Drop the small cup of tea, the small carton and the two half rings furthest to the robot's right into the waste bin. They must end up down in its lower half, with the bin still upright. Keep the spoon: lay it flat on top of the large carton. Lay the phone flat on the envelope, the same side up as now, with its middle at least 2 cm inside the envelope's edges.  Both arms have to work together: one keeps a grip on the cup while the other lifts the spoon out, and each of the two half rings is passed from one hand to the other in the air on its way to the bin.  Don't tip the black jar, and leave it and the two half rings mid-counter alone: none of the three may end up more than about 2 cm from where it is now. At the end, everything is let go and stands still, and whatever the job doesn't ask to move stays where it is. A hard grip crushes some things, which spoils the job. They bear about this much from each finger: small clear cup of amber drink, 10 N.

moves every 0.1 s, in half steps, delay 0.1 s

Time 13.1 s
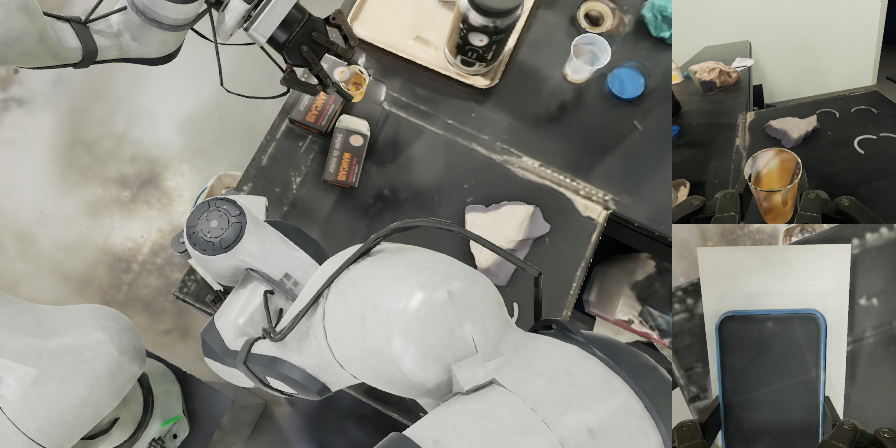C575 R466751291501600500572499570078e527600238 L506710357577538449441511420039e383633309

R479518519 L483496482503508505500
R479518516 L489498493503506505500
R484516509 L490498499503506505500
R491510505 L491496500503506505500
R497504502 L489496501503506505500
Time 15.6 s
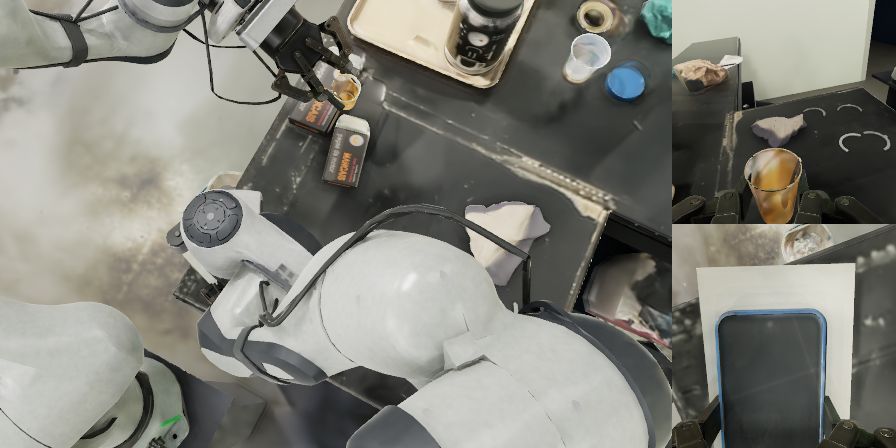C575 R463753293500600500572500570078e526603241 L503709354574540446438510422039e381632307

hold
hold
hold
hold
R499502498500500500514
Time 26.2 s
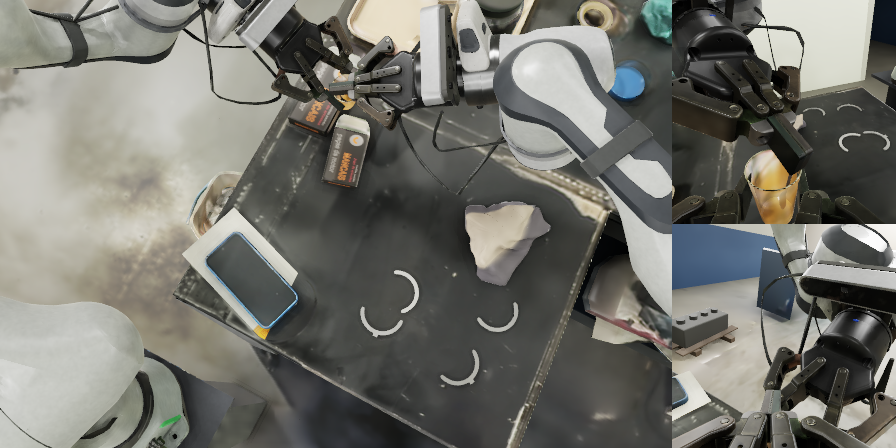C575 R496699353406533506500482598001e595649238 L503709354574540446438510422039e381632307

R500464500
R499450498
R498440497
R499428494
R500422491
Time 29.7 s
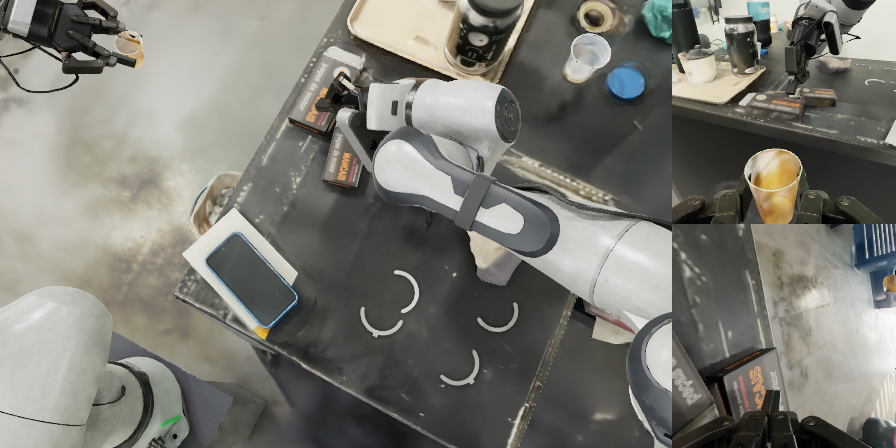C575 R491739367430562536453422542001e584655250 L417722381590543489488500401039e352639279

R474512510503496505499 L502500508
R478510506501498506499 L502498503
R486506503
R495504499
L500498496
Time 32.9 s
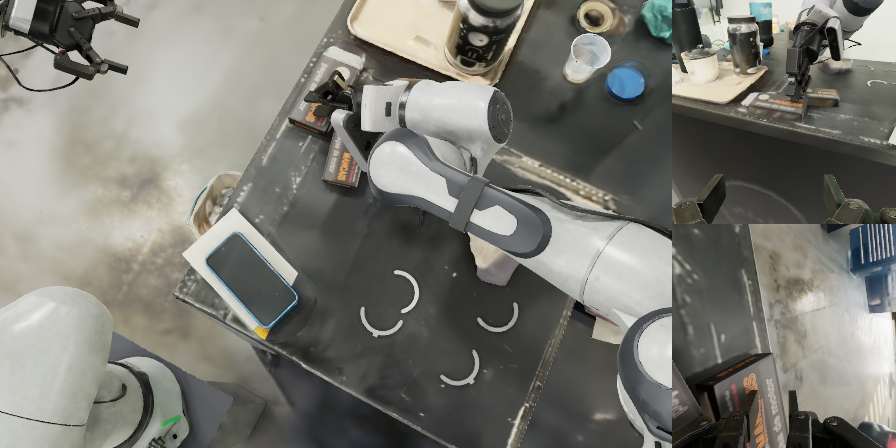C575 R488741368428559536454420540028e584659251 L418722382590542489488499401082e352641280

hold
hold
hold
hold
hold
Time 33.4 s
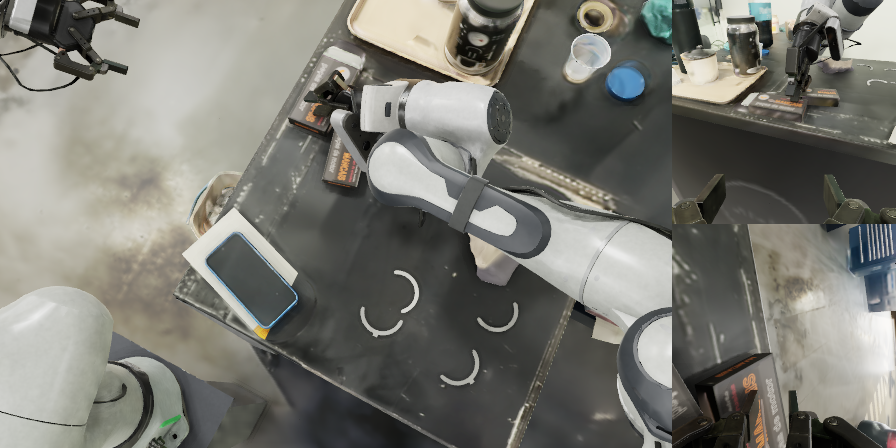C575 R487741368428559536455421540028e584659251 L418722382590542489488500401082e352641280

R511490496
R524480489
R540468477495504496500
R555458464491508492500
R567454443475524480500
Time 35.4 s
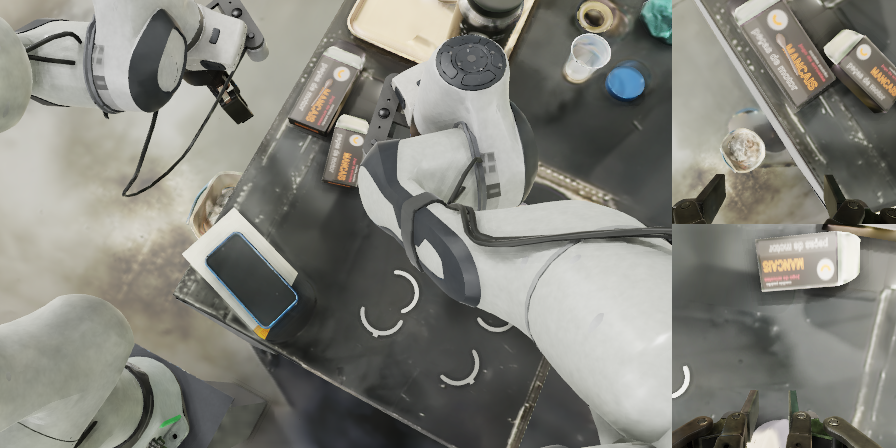C575 R534726326502600503536497593028e545593227 L460725360516599504556495417082e414587271

R527524430495546503500 L579484489497452518500
R513520446495530503500 L569488495496462509500
R529526433498544504500 L599486487495452507500
R515522450498530504500 L580482498496464505500
R530526435498544504500 L613480488496452505500
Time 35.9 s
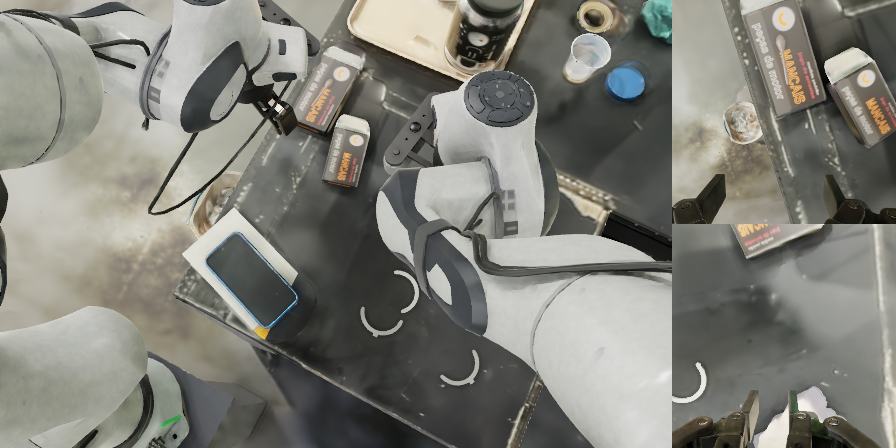C575 R541728317503600502563496578028e544590222 L472725353505600504577499436082e424586269

R540528422498558504500 L639480481493442504500
R530524435498544504500 L620482489495452503500e496520553
R538526425497550502500 L627500488494452501500
R541526419498560504500 L625520489493450499500
R551530408498572504500 L606548497492458498500
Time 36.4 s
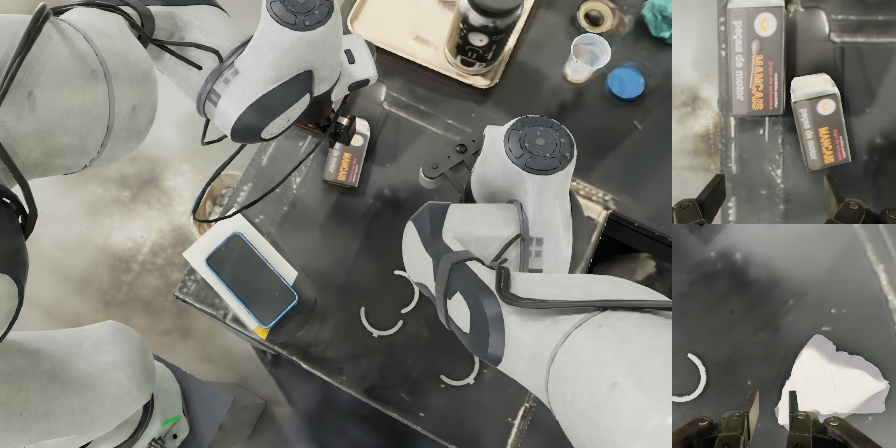C575 R550731307503600502585496552028e543588217 L489724346499600504592503461082e427587272

R558532400499578503500 L589570502491470496500
R562534398498580501500 L561572514491482496500
R559534397497582502500 L543564524493488495500
R555540402498578504500 L537540532497494495500
R553546408498574504500 L536518535500496496500
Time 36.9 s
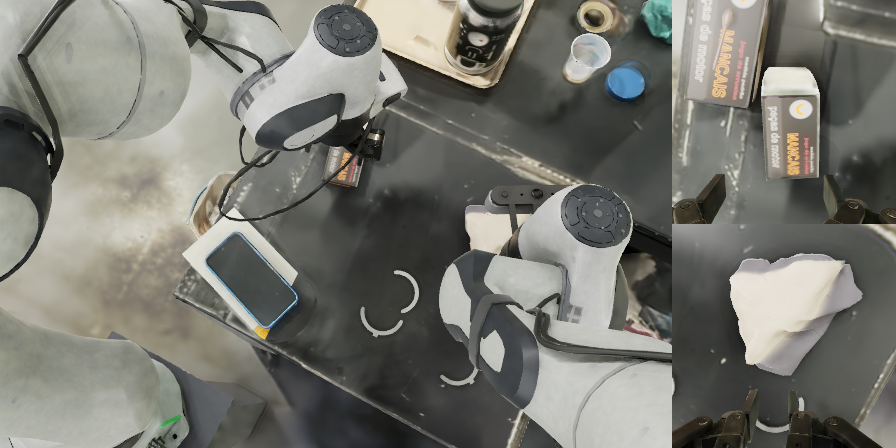C575 R567736289504600501599496491028e543586211 L497736341498600498597501477082e427593284

R532564431498548504500 L536504535
R511582455498524504500 L535496533505498497500
R494582478495504503500 L532496532506498499500
R483584491493494504500 L530496532e499518526
R479568500494490506500 L528498528e497518527
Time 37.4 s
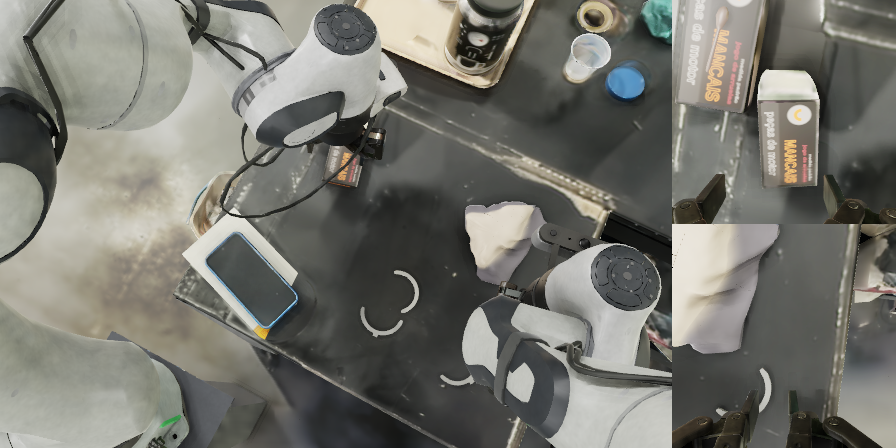C575 R574744279505600502594496465028e546586211 L499737343499600500597501477082e427595288

R480554505494488506500 L521500520
R481540506494488506500 L510502510
R482532508493488504500 L502502503
R483528510493488504500
R483528510493488504500 L495496499
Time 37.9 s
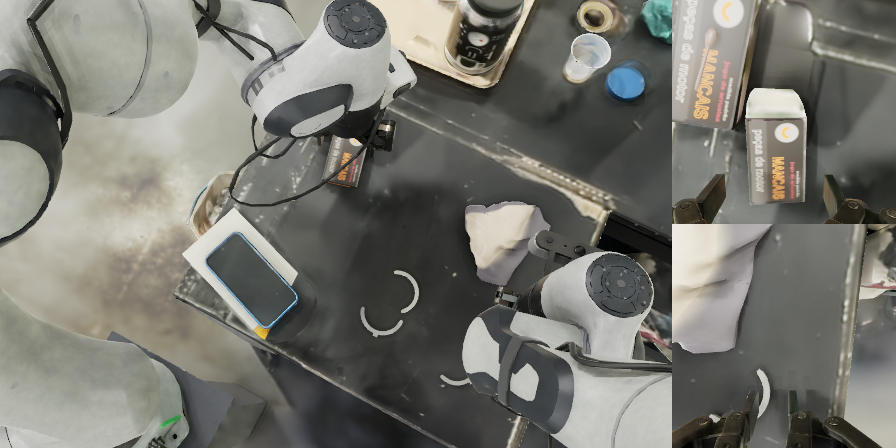C575 R574747278504600502594497465028e549588214 L502737346500600500598500478082e427597291

R483528507493490504500 L495494499
R488526502493492504500 L496494498
R492520498495496503500 L496494498
R495510496 L497494499
R498500497 L496494500
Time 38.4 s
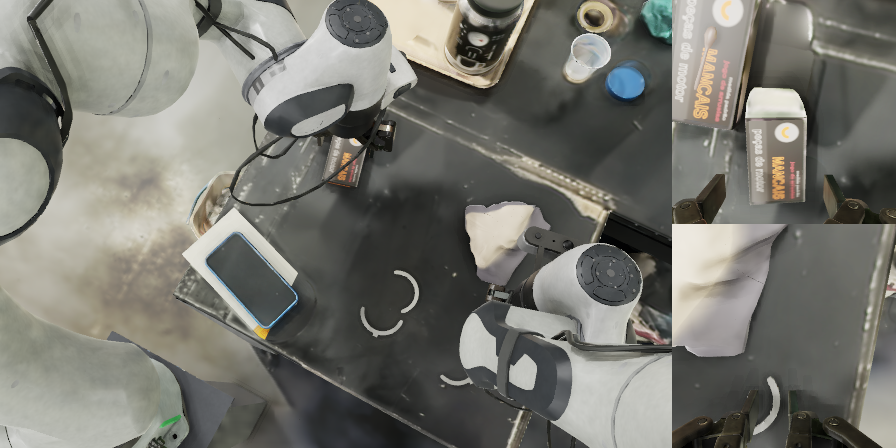C575 R572751280503600500595497470028e551590218 L502737346500600499598500478082e427598292

R501494497 L494494501
R501492497 L494494501
R501492497 L494496501
R500492496 L496496500
R500492496 L496498498
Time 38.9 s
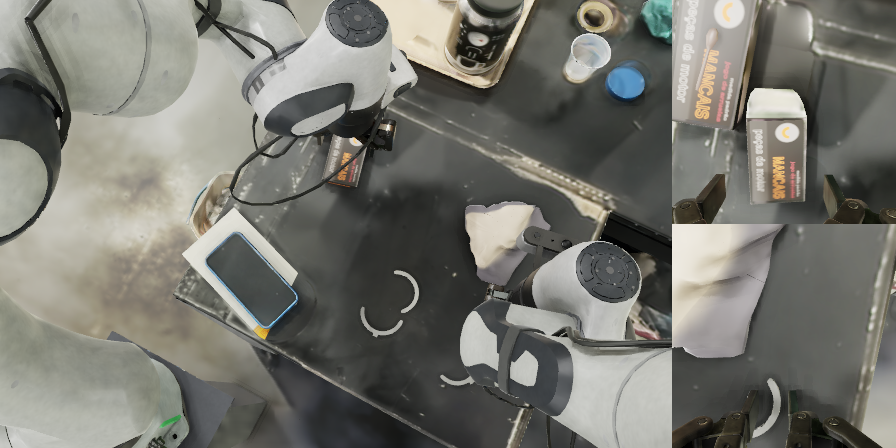C575 R571752280502600499595497470028e552591219 L502737346500600500598500478082e427597291

R500492496 L496500498
R500492496 L498500497
R500492496 L497502495
R500492496 L497502495
R500494496 L497502495
R499496494
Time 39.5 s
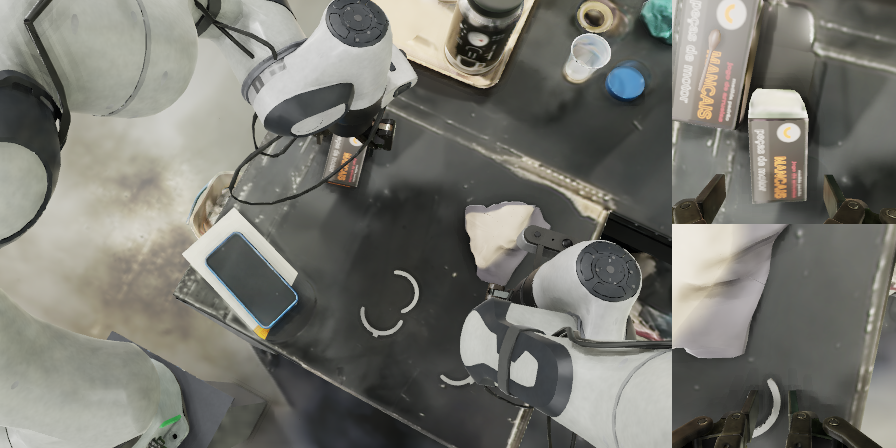C575 R572751280503600500595497470028e552590218 L502737346499600500598501478082e427597291

R499498494
R500500496
hold
hold
hold
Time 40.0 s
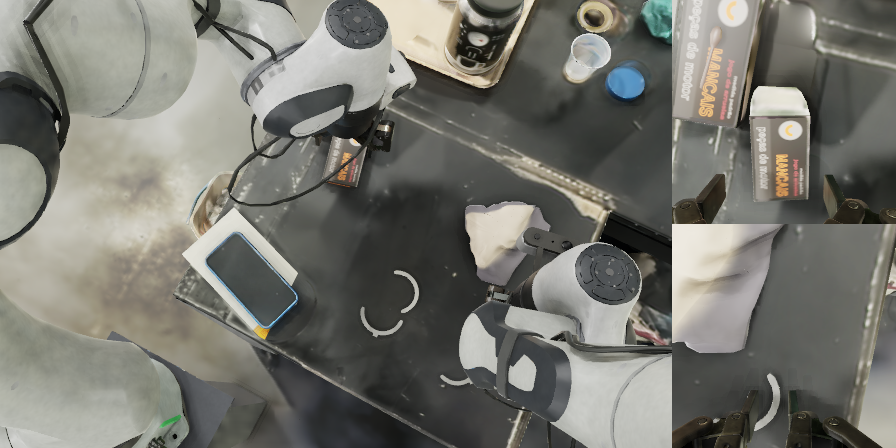C575 R571751279503600499595497470028e551590218 L501737345499600500597501478082e427597291

hold
R503506501 L504520500
R504508502 L505538501
R504512502 L506556503
R505514501 L511572503
R505516501 L516576500
R505520501 L520576498495500496500
R504522502 L522568502e501552559
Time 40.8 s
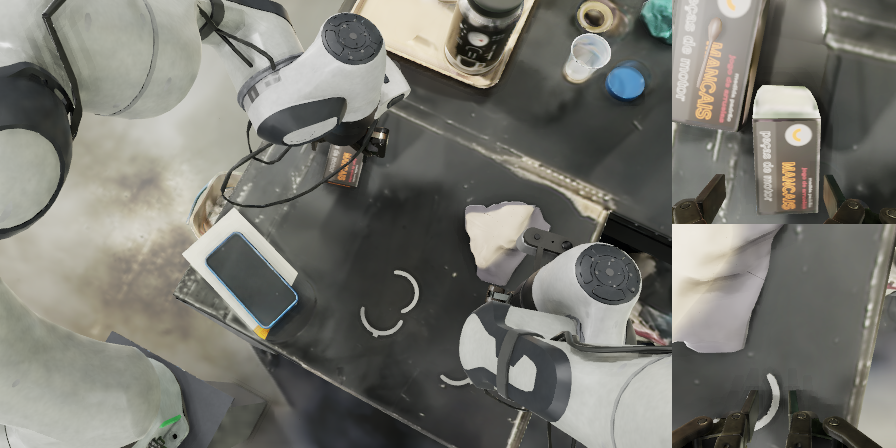C575 R572751279503600499595497470028e551590218 L499743345498600501597502478082e427599294

R502524503 L520558507e499550556
R500524504 L522544510
R500524504 L521532513
R499522507 L520524514
R499522507 L518520515
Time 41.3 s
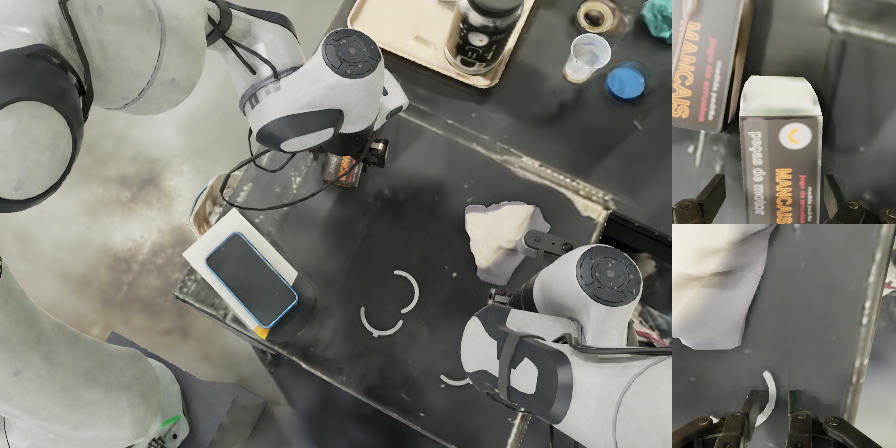C575 R572751278503600499596496471028e551590218 L500749344499600500597501477082e427604299

R499522510 L516520516
R499522510 L515520514
R498522508 L516520512
R498518508 L513516506
R499510507 L510510501
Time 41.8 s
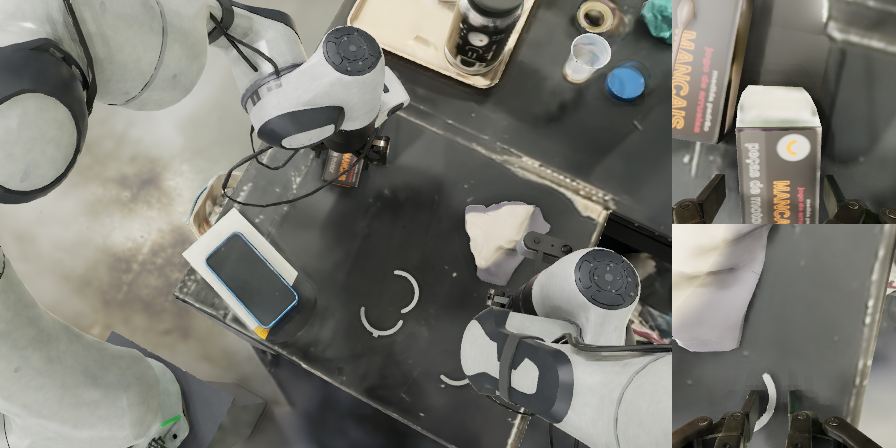C575 R572753278503600500595497470028e552591219 L501751345500600500598500478082e427605300

R502506508 L505502501
R501506506
R500506504 L497492502
R501506502 L496492500
R500506500 L495494499
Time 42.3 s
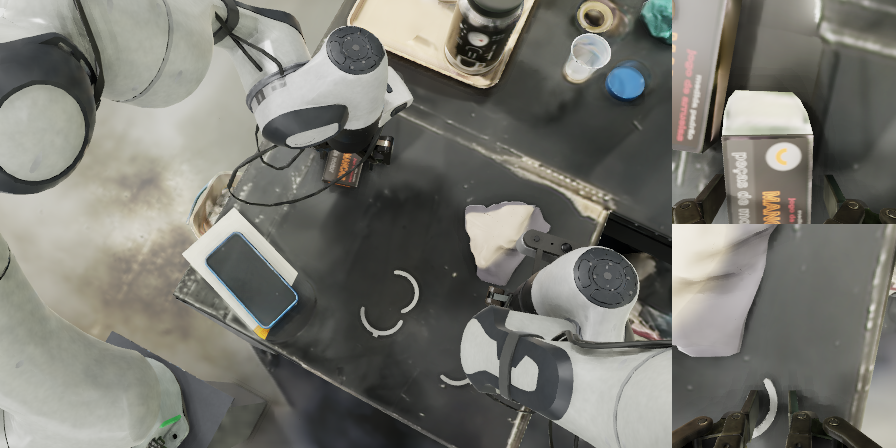C575 R572753279503600500595497470028e552591220 L503753346501600499598499478082e427607302

R499506498 L495494499
R499506498 L495494499
R499506498 L495494499
R499506498 L495494499
R499506498 L495494499
R499506498 L494496497
R499506498 L494498494
R499506498 L496500493
R499506498 L496500493
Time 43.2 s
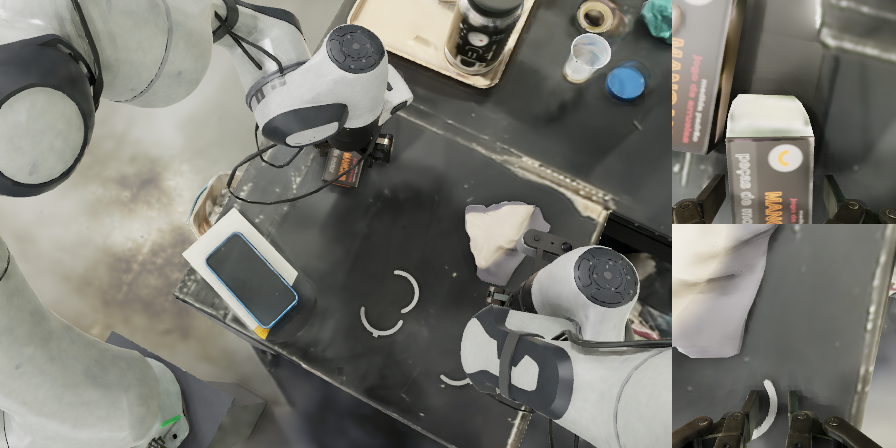C575 R572753280503600500595497470028e552591220 L502752346500600500597500478082e428606302

R499506498 L497500495
R499506498
R499506498
R499506498
R499506498
R500504500498500501477 L500500500500500500460
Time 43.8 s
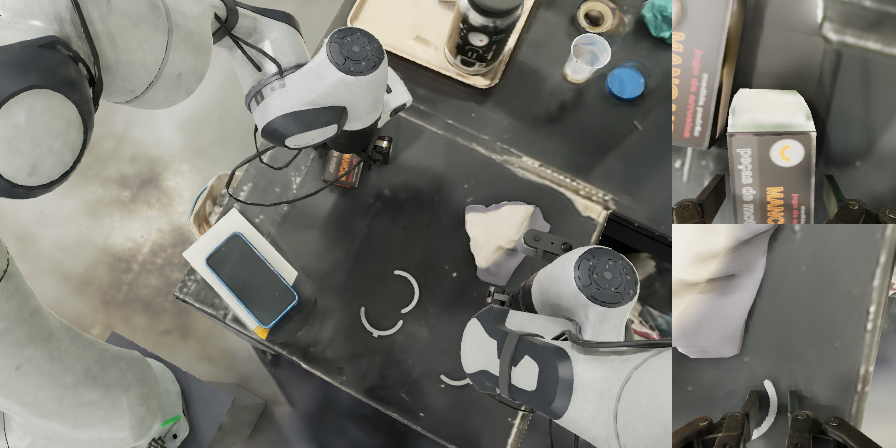C575 R572753280503600500595497470028e552591220 L502752346500600500597500478082e428606301

R500500500498500501477 L500500500500500500460
R500500500498500501477 L500500500500500500460
R500498496498500501493 L500500500500500500460
R499494494 L500502500500500500460
R499494494 L500502500500500500460
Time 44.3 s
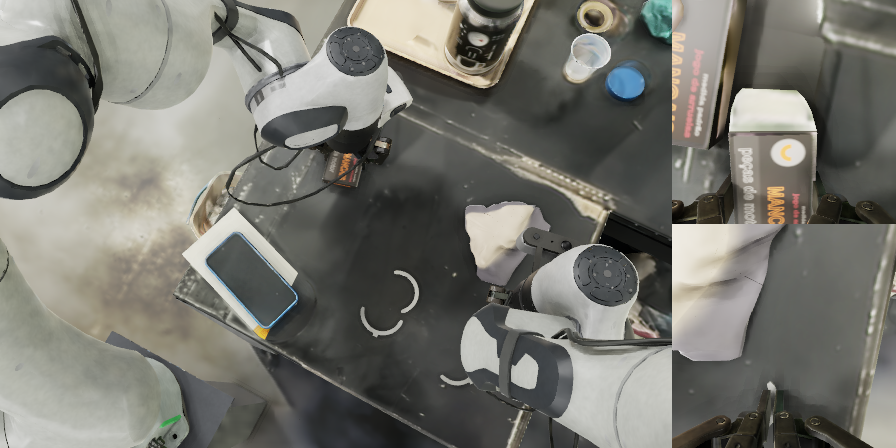C575 R572753280503600501595497470007e553591220 L502752346500600500597500478061e428606301

R499494494 L500502500500500500460
R499494494
R499494494
R499494494
R499494494
R499494494
R499494494
R501494493
R501494495
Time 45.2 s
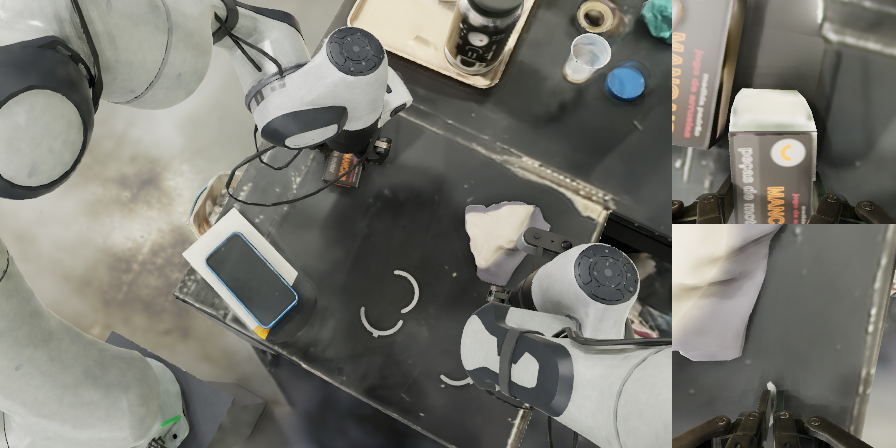C575 R572753280503600500595497469007e553591220 L502752346500600500597500478061e428606301

R501494495
R502484496 L500490500
R502472496 L500480500
R501444502 L500460500
R500418509 L500438500
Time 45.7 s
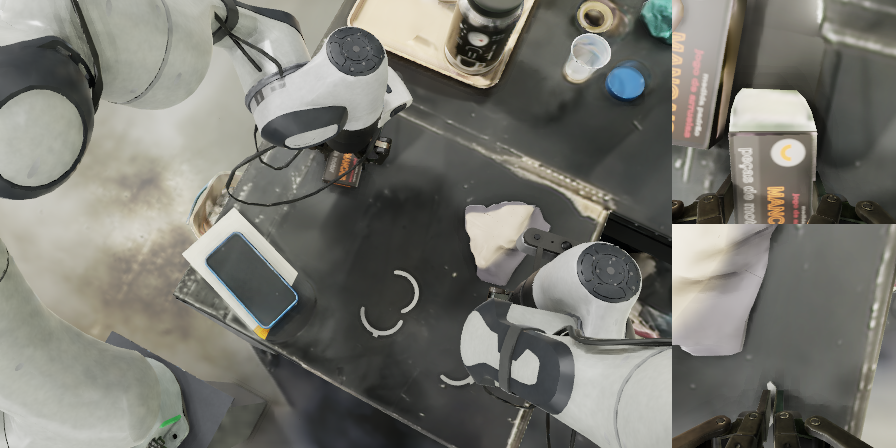C575 R571752279501600498595498470007e551590217 L502751346500600500597500478061e427605300

R482396529505504504500 L497408499
R461386545505508509500 L494384497
R431400569506516519500 L468374504
R410418588506522527500 L444372511e460430405
R395436602507526533500 L397410529e448444417
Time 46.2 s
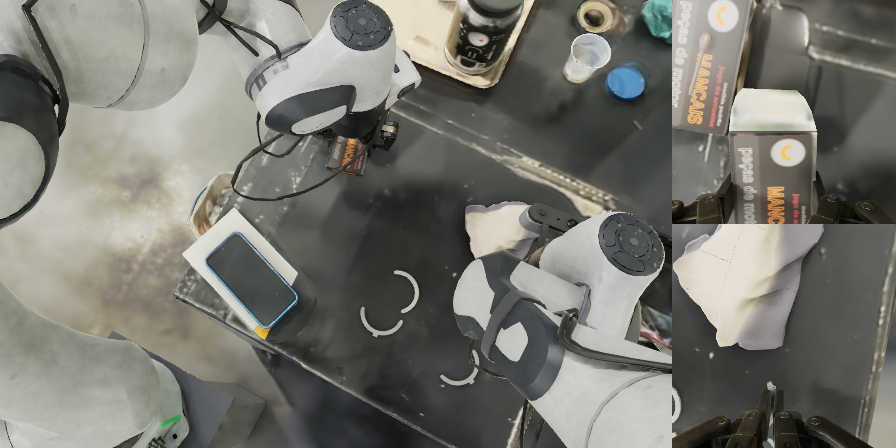C575 R561736287490600499592509462007e542586210 L502733347500600501598500478061e423598292

R388450610506528535500 L360448541
R388456615506528535500 L337486549
R389460616506530538500 L333504550493500495490
R388466619504532539500 L343510553493500492490
R389470621502534540500 L353508554495500491490
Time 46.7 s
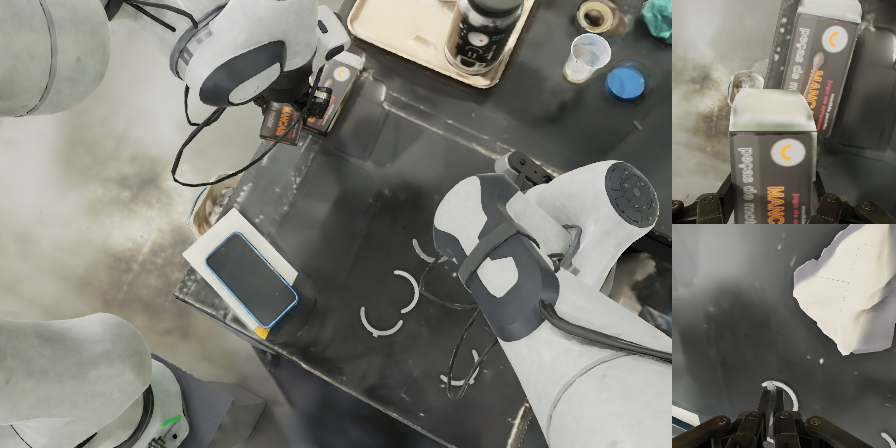C575 R537725304466594507579533448007e539586211 L470729358496600501598504479061e414592282

R389472623500534541500 L358506558497502490490
R389474623498536540500 L358506562500502491490e427516500
R394476621497536539500 L359508567500502491490e418524505
R401476617498534538500 L359510571501504490490
R416482603497530532500 L371512573500504488490
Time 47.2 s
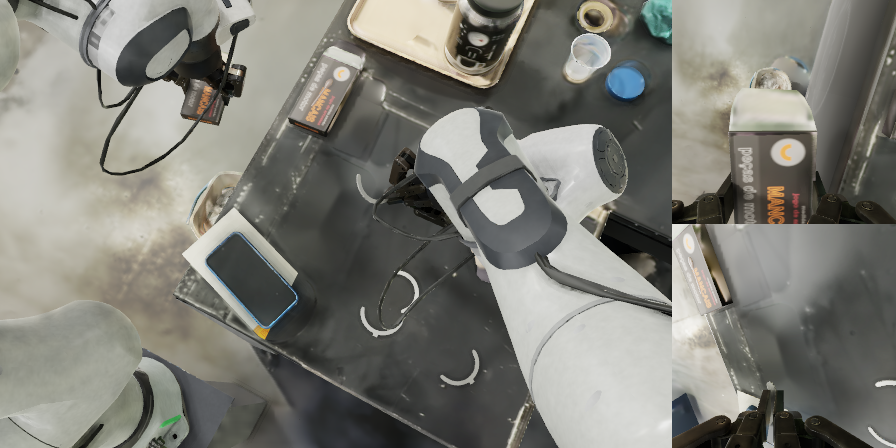C575 R513717323444581517557553437007e541588218 L439731367494600500598505480061e404593281

R431488590497528527500 L383514574500504488490
R454496572496524521500 L405512568500504488490
R470502561496520514500 L425510561499504489490
R490508547495516507500 L446508551499506489490e434542522
R503512537495514503500 L460506543498506492490e442538519
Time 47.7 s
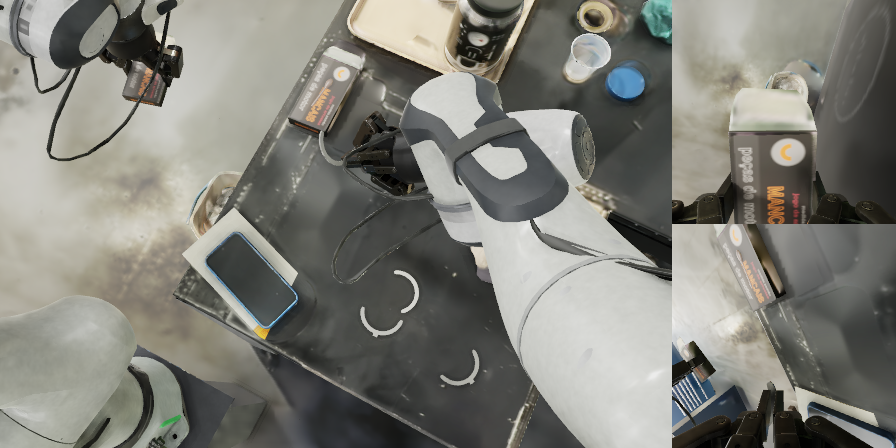C575 R501712332434572523543561433007e543591223 L418733375496600500598504480061e395597282

R510514529496512500500 L479502535500504491490
R512516525495512499500 L494500529500504491490
R511516524496512498500 L501498522500504491490
R511516524496510498500 L503496521499506494490
R510516522496508498500 L502496520499506494490
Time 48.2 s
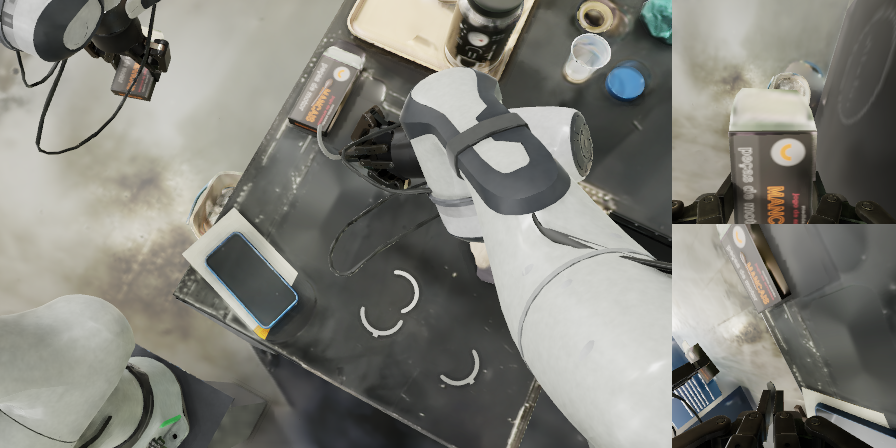C575 R502712334434572524541560431007e544592225 L415734377497600500598503480061e390599283

R509514516496506498500 L503496521499506494490
R508510509 L504498519499504494490
R506506503 L505500513499502494490
R505502497 L504502507
R504498495
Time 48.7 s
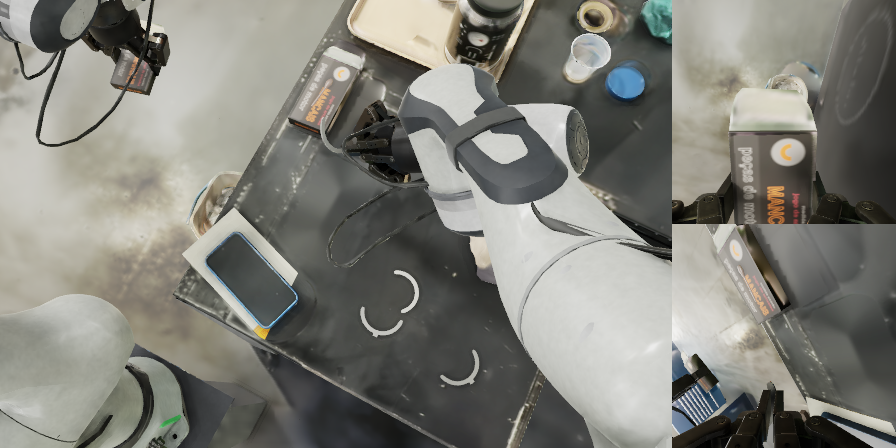C575 R502714337435572525538559429007e545593227 L415733380500600499598500478061e389601284

R503498494
R501498495 L500498496
R501498495 L500496496
R500496496 L498496497
R500496496 L498496497
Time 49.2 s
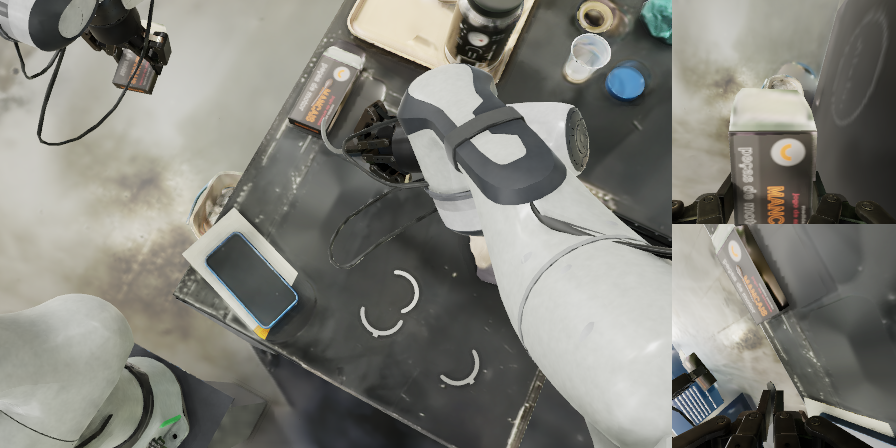C575 R503715336436573524539559429007e545593227 L416734380501600499597499478061e387602284

R500496496 L495498496
R500496496 L495498496
R501496497 L495498496
R501496497 L495498496501500502514
R501496497 L495498496501500502511
R501496497 L495498496501500502511
R500498496 L498498497501500502505
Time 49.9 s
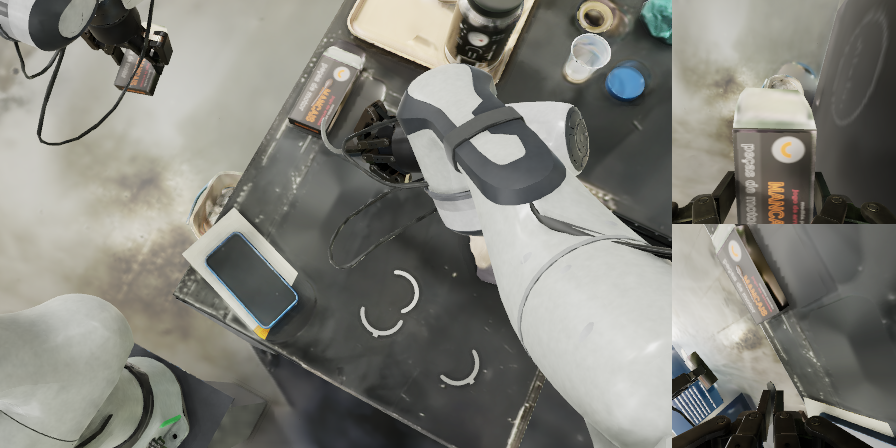C575 R503714337436573525539559429007e544593227 L415733380501600499598499478072e387601284

R500498496 L500500496
R500500496 L501502495
R501502495 L501504495
R501502495 L502504496
R501502495
